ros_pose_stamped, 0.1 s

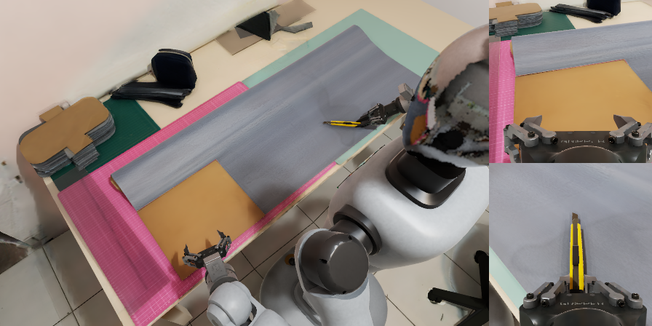R 298 -468 22, 50 49 -71, 70 -72 -1, 20. L 302 338 129, 78 -21 -59, -26 -96 -1, 100. Camera -2 428 1053, 39 -34 -86, -65 -76 0
right_pose: {position: {x: 0.2978, y: -0.4683, z: 0.0218}, orientation: {x: -0.857, y: -0.348, z: -0.350, w: 0.146}}
right_gripper: {position: 0.0196}
left_pose: {position: {x: 0.3024, y: 0.3383, z: 0.1293}, orientation: {x: 0.885, y: -0.120, z: 0.447, w: 0.055}}
left_gripper: {position: 0.1004}

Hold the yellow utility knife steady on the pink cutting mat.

right_pose: {position: {x: 0.3119, y: -0.4479, z: 0.0491}, orientation: {x: -0.858, y: -0.342, z: -0.356, w: 0.140}}
right_gripper: {position: 0.0000}
left_pose: {position: {x: 0.3172, y: 0.3133, z: 0.1306}, orientation: {x: 0.890, y: -0.109, z: 0.439, w: 0.048}}
left_gripper: {position: 0.0826}
